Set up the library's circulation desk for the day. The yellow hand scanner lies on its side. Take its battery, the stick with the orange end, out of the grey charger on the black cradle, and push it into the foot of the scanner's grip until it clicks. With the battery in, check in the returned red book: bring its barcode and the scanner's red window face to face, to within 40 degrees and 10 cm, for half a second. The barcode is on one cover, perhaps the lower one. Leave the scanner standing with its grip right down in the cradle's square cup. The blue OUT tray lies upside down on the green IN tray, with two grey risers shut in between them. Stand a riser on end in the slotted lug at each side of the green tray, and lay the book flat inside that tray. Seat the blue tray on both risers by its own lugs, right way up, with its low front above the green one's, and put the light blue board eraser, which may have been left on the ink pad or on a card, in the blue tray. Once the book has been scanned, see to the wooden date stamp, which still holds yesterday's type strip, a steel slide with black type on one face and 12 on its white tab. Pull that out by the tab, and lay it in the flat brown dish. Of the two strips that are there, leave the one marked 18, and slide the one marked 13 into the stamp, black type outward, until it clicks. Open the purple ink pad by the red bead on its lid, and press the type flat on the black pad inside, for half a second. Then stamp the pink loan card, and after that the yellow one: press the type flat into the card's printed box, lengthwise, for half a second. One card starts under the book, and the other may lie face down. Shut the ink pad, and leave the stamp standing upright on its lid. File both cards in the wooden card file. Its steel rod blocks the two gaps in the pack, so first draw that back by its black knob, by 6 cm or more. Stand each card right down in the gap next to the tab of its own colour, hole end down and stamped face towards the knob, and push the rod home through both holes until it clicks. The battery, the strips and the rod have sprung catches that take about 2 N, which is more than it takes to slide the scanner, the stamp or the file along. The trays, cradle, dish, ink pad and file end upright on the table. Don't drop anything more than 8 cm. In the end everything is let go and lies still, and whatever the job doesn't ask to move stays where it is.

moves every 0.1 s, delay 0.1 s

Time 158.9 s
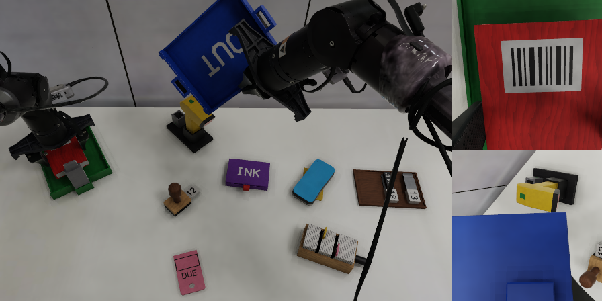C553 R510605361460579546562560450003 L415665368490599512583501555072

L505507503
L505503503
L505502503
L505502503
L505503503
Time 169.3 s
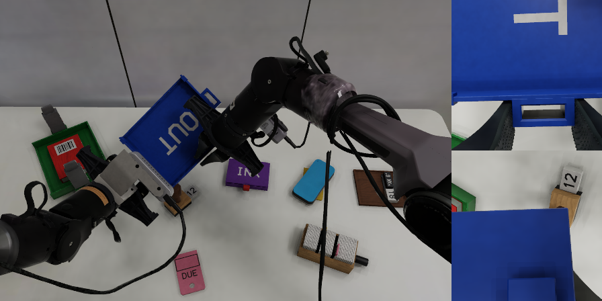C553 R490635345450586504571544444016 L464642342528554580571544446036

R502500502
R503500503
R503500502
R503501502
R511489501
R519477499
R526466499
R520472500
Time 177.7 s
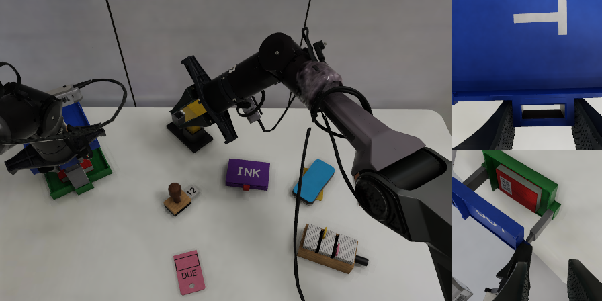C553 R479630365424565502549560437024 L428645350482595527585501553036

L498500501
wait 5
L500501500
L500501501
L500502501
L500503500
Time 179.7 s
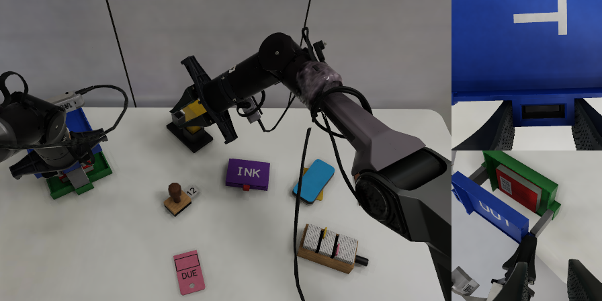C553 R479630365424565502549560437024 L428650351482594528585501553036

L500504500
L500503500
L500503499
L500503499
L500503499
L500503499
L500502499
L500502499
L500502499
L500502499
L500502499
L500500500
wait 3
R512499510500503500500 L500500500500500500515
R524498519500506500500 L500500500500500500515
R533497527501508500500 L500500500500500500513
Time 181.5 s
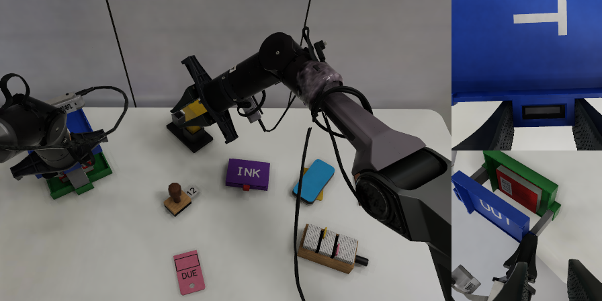C553 R480630366424565503548560436024 L428651351482594528585501553043

R528497522501507500500 L500497500
R528497521501506500500 L505483501502501500500
R530498521500506500500 L511470501503502500500
R534497523500507500500 L514460501504503500500
R527497517500505500500 L514466501504503500500
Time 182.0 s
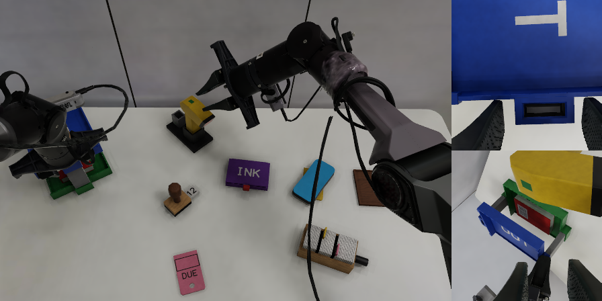C553 R492628376424564512541561433024 L428648351481594529585501553049

R529498516500506500500 L519473510506505499500
R531498516500506500500 L524477519508507499500
R535497518500506500500 L530475526510509499500
R529498515500505500500 L525480522508507500500
R531497515500506500500 L528483522508508500500
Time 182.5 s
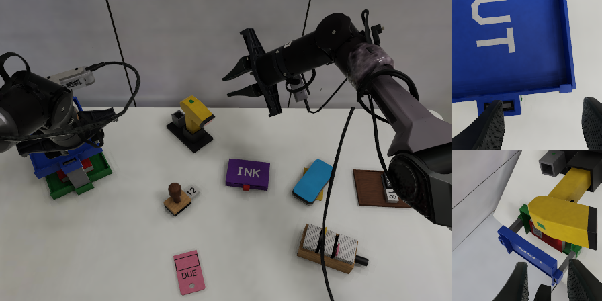C553 R504627384426564520534562429024 L436638357484591538589496546049

R533497514500506500500 L530484523508509500500
R536496515501506500500 L535481526509511500500
R530497512500505500500 L528484521508509500500
R532498511500505500500 L531485518508509500524
R534498511500506500500 L535486518508510501524
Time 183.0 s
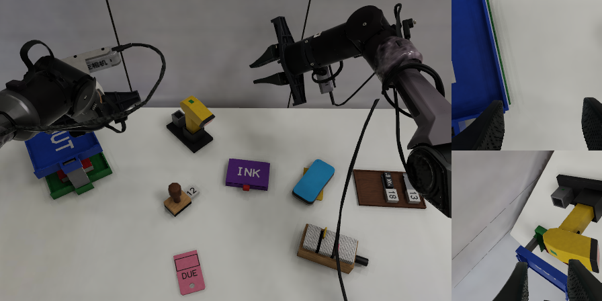C553 R517626392428563528528563427024 L447633365490587548593491536055

R538497512500506501500 L541485520508511501512
R531498509500505500500 L533487516507509500500
R518499504 L534489514507509500500
R506500499 L537491513507511501500
R500500497 L544491514507512501500
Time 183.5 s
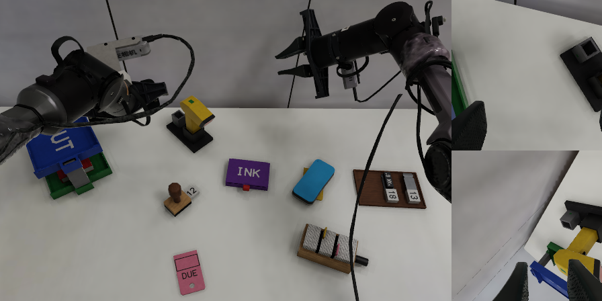C553 R529625397430563534521564426024 L459630371496583556597489523073

R499501497 L536491510506510501500
R499501497 L537493507506510500500
R499501497 L540494506506511501500
R499501497 L546495506506512501500
R499501497 L538495505505510501500
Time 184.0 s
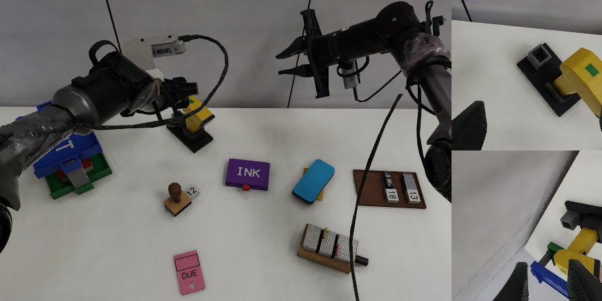C553 R529625397430563534521564426024 L474630375503579561599489509073

R499501497 L538497503505510500500
R499501498 L540498501505511500500
R499502498 L546499500505512501500
L538497499504510501500
L538498497504510501500
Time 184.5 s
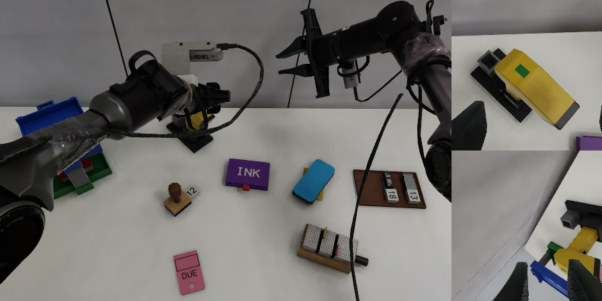C553 R529624396430563534521564426024 L489632375511577563599490495073

L540500496505510501500
L545501494505512500500
L537500495504510500500
L537501493504510500500
L538503491504510501500
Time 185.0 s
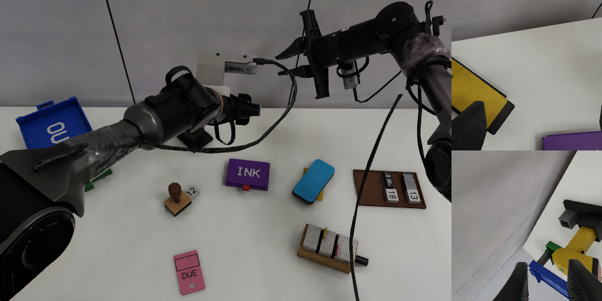C553 R529625396430563534522564426024 L503635373518575563598492482073

L544505488504511501500
L536503490503509500500
L535505488503509500500
L535507487503510501500
L540509484503511501500
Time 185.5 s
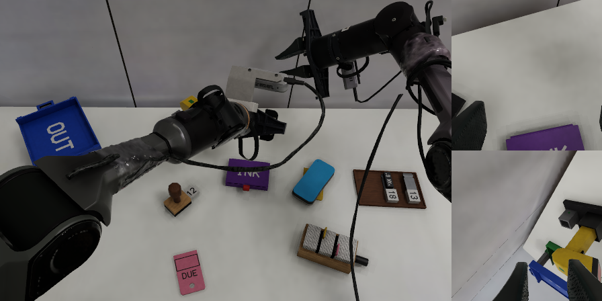C553 R529625396430563534522564426024 L516640369524574562595494470073

L533506487502509501500
L532508485502509501500
L532510484502510501500
L536514481502511501500
L530510484502509501500
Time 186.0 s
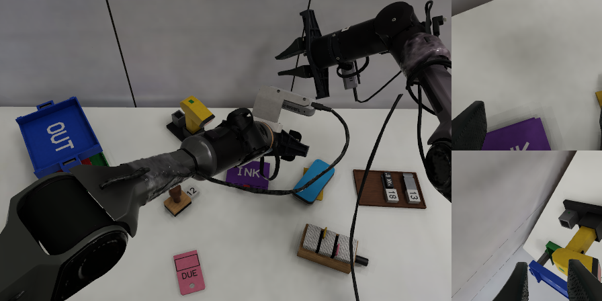C553 R529625396430563534522564426024 L528647363529575559591497459073

L529511483502509501500
L529513481502509501500
L531515479502510501500
L527512482502508501500
L524510484501507501500
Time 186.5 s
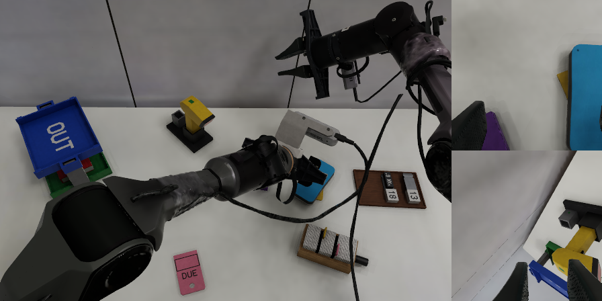C553 R529625396430563534522564426024 L537656355533576555586500448073

L520507487501505500500
L518506488501505500500
L516505488501505500500
L515503490501504500500
L513500492502504499500
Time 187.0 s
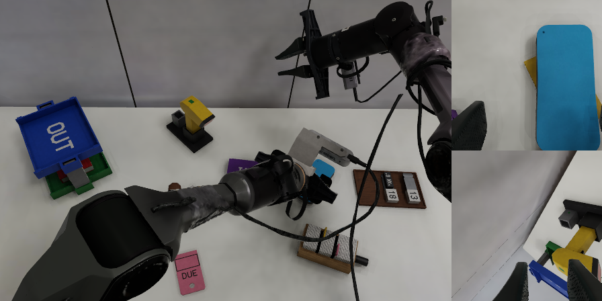C553 R529625396430563534522564426024 L543662350535578553582502443073

L512499493502504499500
L511499494501503499500
L511501493
L511501492501503500500
L510499493
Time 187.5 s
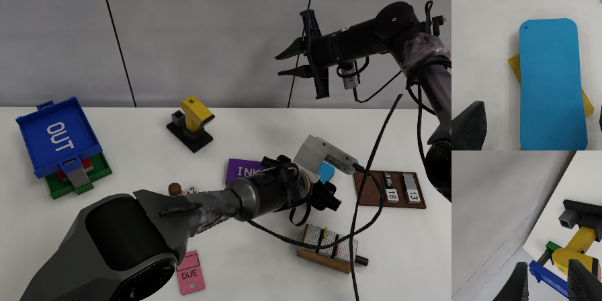C553 R529625396430563534522564426024 L545664348536578552580502441073

L508496496
L506494498
L506493498
L506493498
L506493499
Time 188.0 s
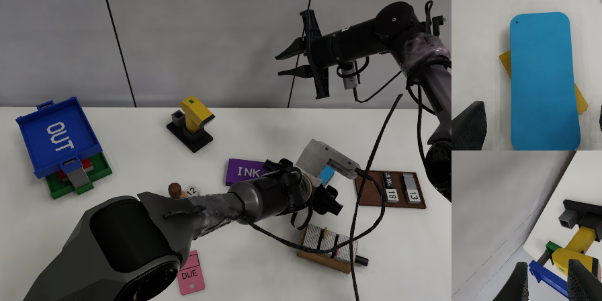C553 R529625396430563534522564426024 L546665347536578551580503440073

L505493499
L504494499
L502496499
L501497500
L501497500
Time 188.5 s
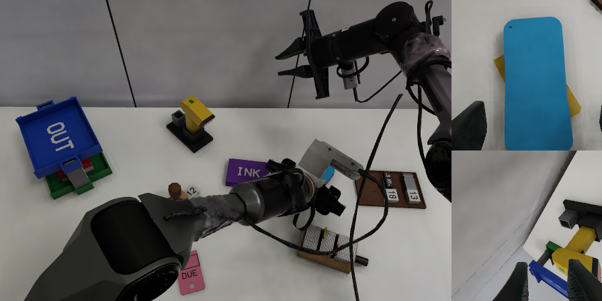C553 R529625396430563534522564426024 L547664347537577552579503439073

L500497501
L500497501
L500498500
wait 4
L501506506
L502510511
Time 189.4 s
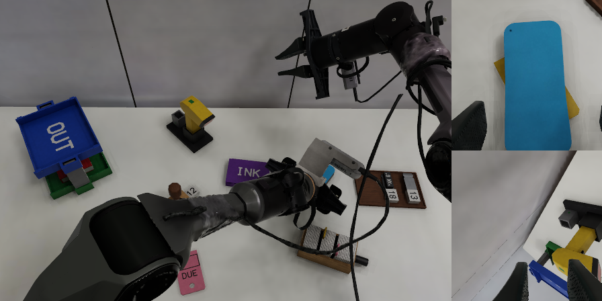C553 R529625396430563534522564426024 L547663347538577552579503439073

L502513513
L499515510
L498516508
L499515508
L500515508
